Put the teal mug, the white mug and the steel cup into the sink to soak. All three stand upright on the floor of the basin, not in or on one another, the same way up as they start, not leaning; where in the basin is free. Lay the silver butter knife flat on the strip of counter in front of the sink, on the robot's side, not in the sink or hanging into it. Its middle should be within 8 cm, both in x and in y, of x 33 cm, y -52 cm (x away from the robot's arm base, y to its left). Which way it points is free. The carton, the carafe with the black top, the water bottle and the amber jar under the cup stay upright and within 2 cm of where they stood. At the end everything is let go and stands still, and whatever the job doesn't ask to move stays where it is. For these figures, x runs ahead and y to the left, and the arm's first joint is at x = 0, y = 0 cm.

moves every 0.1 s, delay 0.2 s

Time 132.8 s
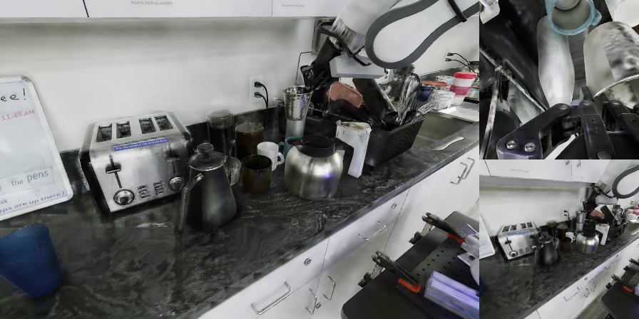C529 R552544432475582551405489472009e640456314

R506491493500499503491
R505491493500499503491
R502491494499500503491
R500492495499500503491
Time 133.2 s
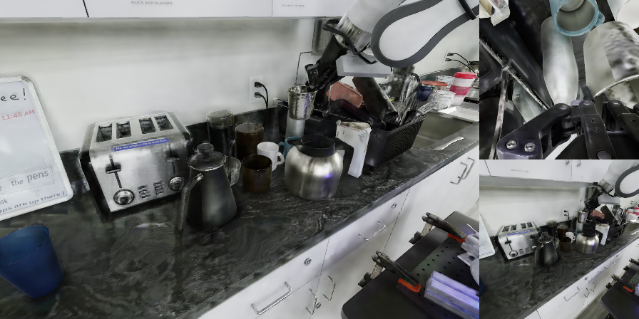C529 R554543431475582551405489471009e641456312

R498492496499500503491
R497493496
R497494497
R497494497
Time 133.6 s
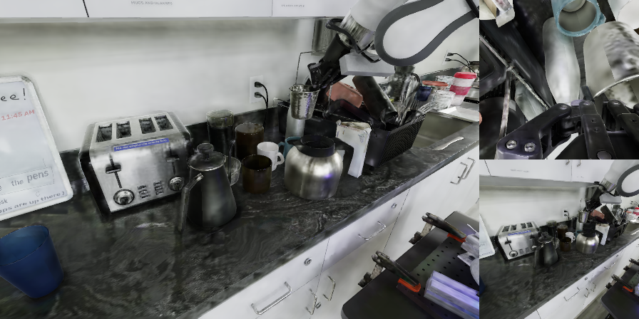C529 R555543430475582551405488472009e643456311

R497494497
R498496498
R499498499
hold
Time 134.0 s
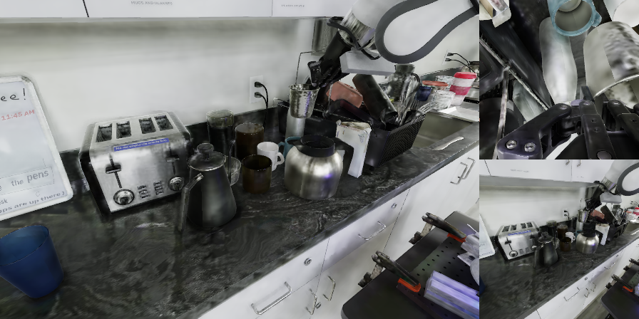C529 R555541430473582551405486471009e643456311

hold
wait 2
R513495498
R527488495
R537482493
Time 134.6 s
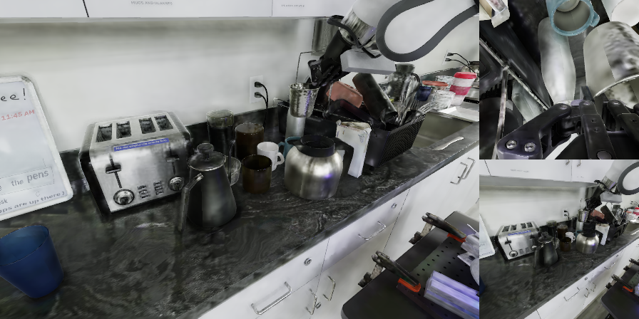C529 R555541429473582551405486471009e645456310

R544477489
R545475487
R544476486
R549473490501502500491
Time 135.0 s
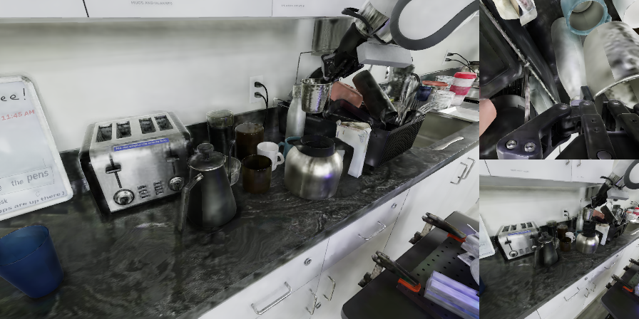C529 R565537429473582550405486472009e650458305

R554469494501504500491
R558464502501506500491
R561461509501508500491
R557464515502509500491
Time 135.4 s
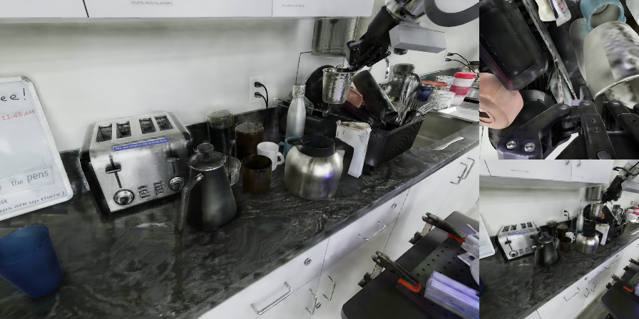C529 R579529427474582550405486474009e659463294

R551467519502510499491
R545471522502509498491
R543474525501509498491
R543476527501509497491
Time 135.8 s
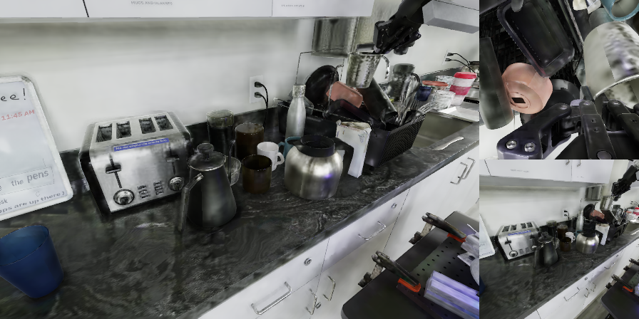C529 R595519429476582552403484481009e663467287

R544476528501509497491
R546478530501509496491
R547480532501510496491
R547482534501510495491
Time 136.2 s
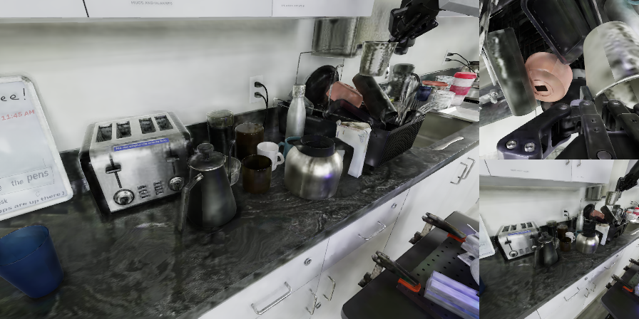C529 R607513433478582554402482488009e662467286

R548485537500510495491
R549488539500509494491
R550489540500509494491
R551491541500509494491
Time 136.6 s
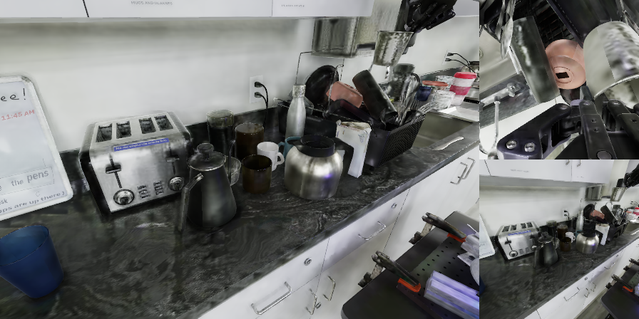C529 R618508438481581555402481495009e661467286

R551493542500509493491
R551494541499509493491
R551495542499509493491
R552497542499509493491
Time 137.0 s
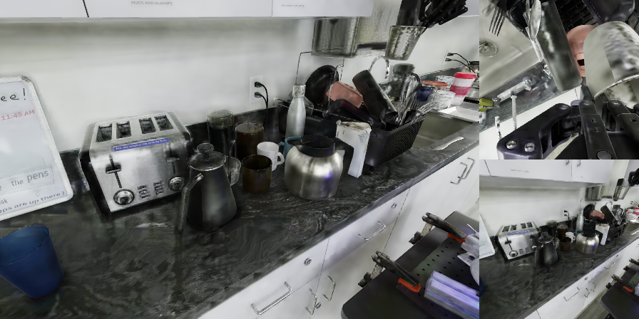C529 R631506445484581556402480501009e659464290

R552498542500509493491
R552501543500508493491
R552502544500508493491
R550503545500508493491
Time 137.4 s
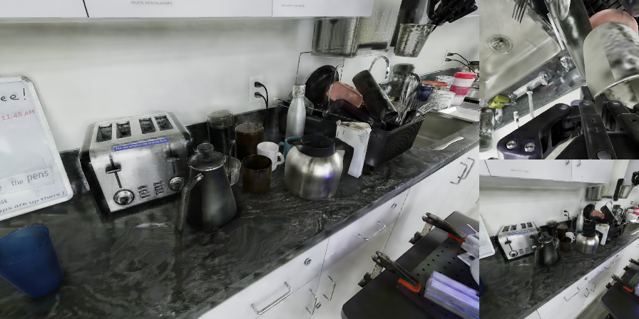C529 R643505453488582556402480507009e658462296

R549507547500508493491
R548509548500508494491
R546512548500508494491
R543516549500507495491
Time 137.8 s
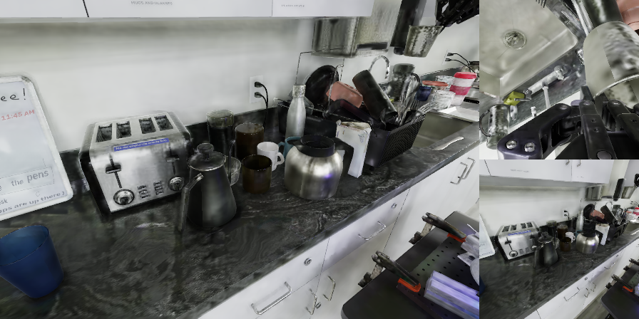C529 R655506460492582557403481512009e657459303

R539520549500506495491
R535522549500505496491
R530526550501504496491
R526529550501503497491
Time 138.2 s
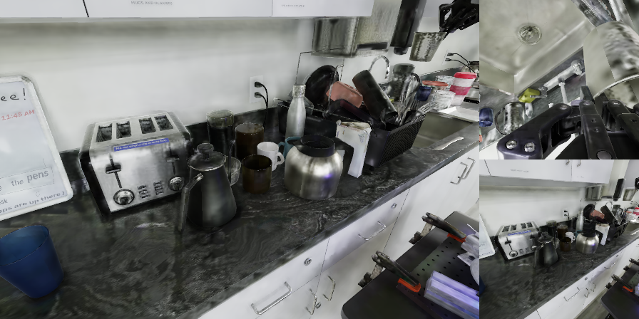C529 R667511469496583556403483518009e656457313

R523532549501502496491
R520535547500501496491
R518537546500500496491
R516538545500499496491
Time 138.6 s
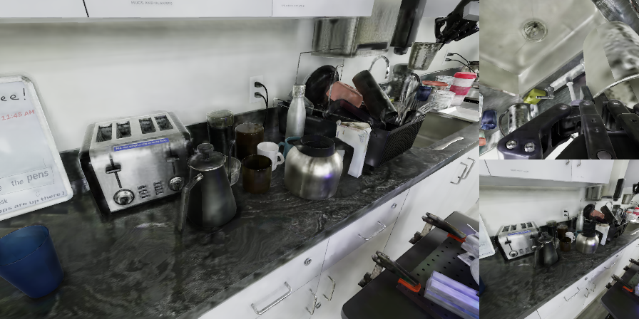C529 R674520478496582557403483519009e654456325

R515539544501498495491
R514541543501497495491
R513542542500496494491
R513544541500495494491
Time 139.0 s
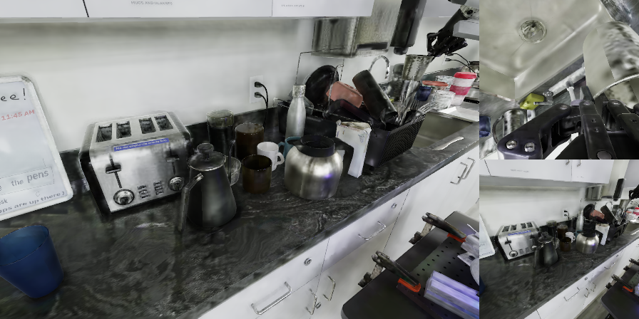C529 R676532486494582556403482516009e650457337

R513545540500495494491
R514546539500494495491
R515548537500493495491
R514550536500492495491
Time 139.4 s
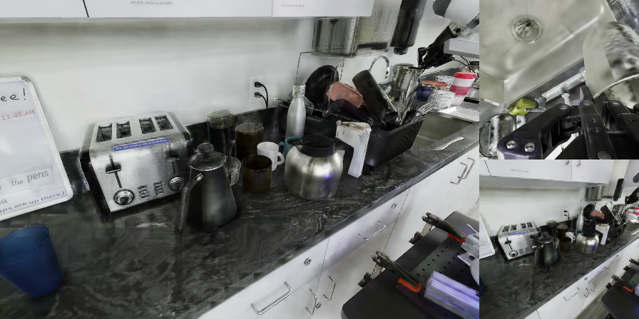C529 R676543494490582556402482509009e645460350

R512551535499491496491
R511552534499490497491
R510553534499490497491
R511553533499490498491
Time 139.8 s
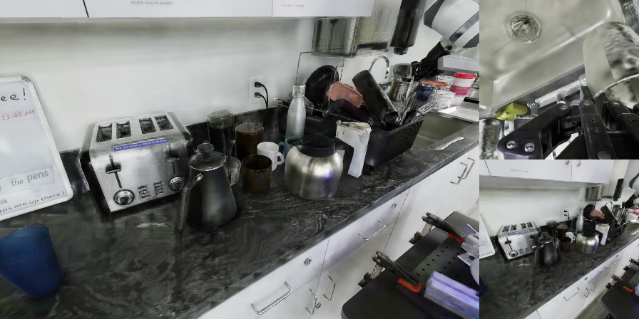C529 R677556501486582556401484499009e643465362

R510555532498489498491
R510557531498489498491
R510557530499489498491
R510559530499489499491
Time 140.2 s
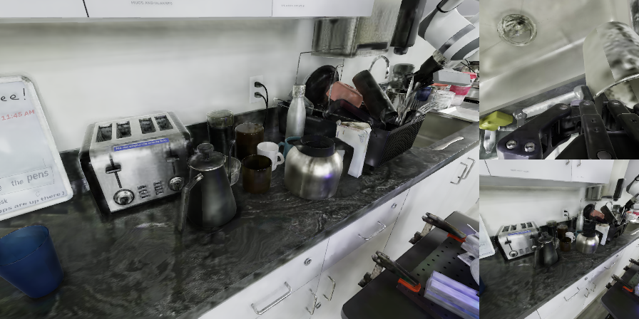C529 R678568507480582554402485487009e644472373

R510560529499488499491
R510560528499488500491
R510561527499489500491
R510562526499489500491
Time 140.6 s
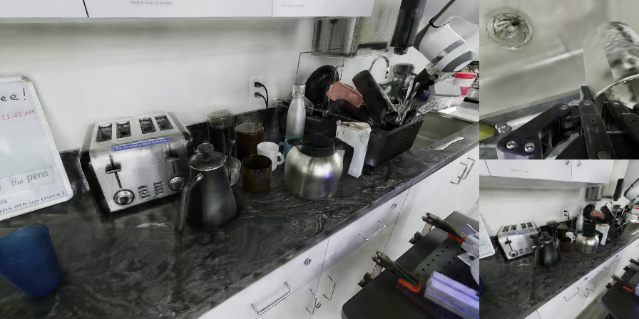C529 R678581512474582551404486474009e647480382

R509562525499490500491
R509563523499490500491
R509564522500491500491
R509562520500491500491
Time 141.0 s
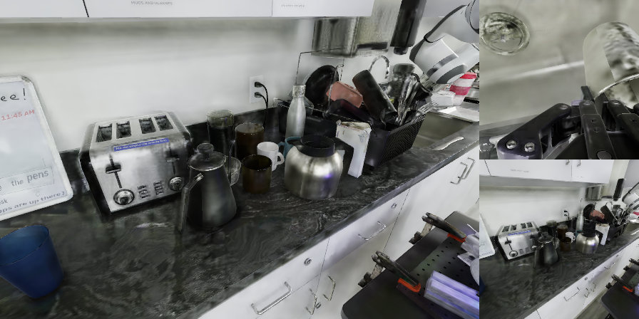C529 R678594517468583547408486462009e651491390

R509551516500494500491
R509546513499496501491
R508541510
R507538508499498501491
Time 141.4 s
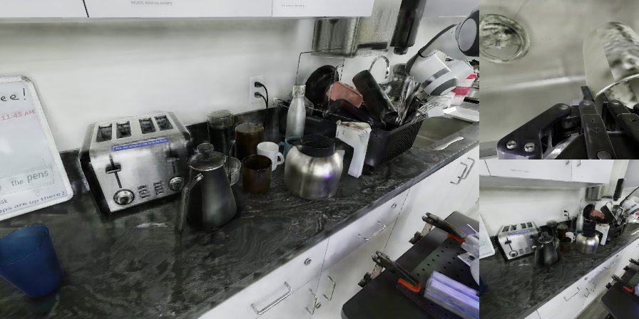C529 R678607521465583544412487454009e655502396

R507536506
R507534505499498501491
R508532504
R508530503
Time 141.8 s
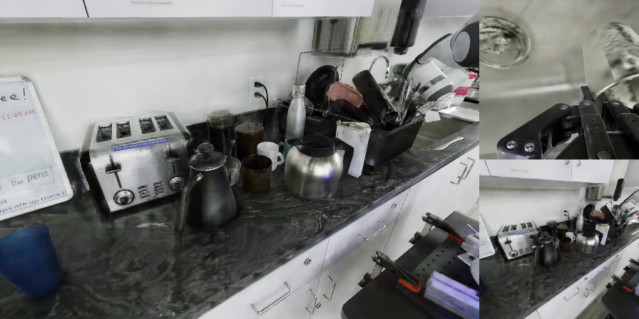C529 R678613523463583543414487451009e656508398

R508530502
R508530502498499501491
R507529501
R508526501
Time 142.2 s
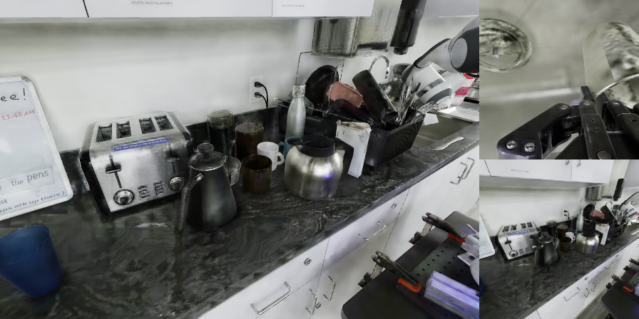C529 R678616524463582542415487450009e657511400

R509524500
R508522499
R508521498
R507520498
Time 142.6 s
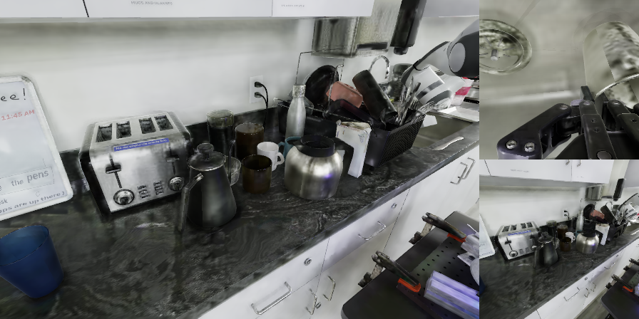C529 R678618525462582542415487449009e658514400

R507519498
R506514498
R504508499
hold
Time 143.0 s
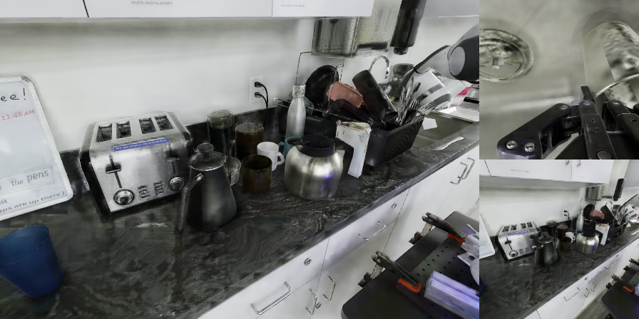C529 R680622525461582542415485449009e659516401

R499497500
R498496500
R498497499
R498499497
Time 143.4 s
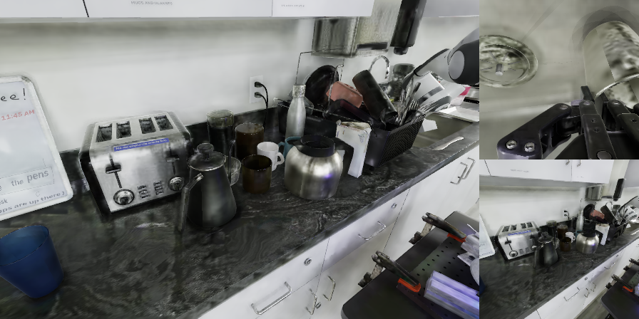C529 R681624525461583541415486449009e660518401

R499499497
R499499497
R499499497
R499499497
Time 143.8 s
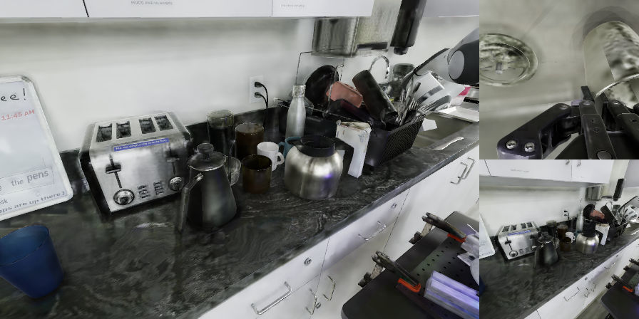C529 R681623525461583541415486449009e660518401

R499499497
R499499497
R499499497
R500499497
R500499498
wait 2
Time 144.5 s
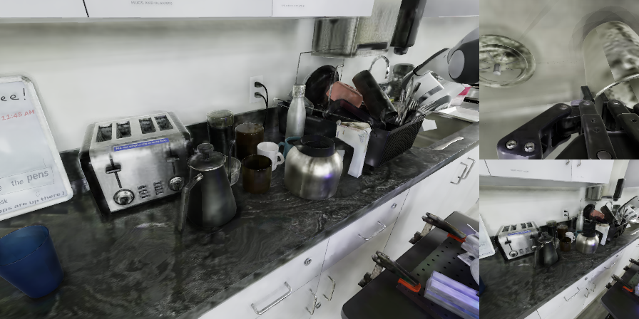C529 R680623525461583541415485449009e660518401

hold
hold
hold
R501504501
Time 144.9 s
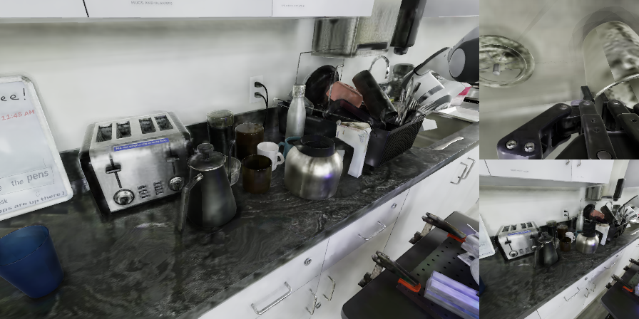C529 R680623524461583541415485449009e660517401

R501507501
R501508502
R501511502
R502513503
R502512504
R502514505
R502515506
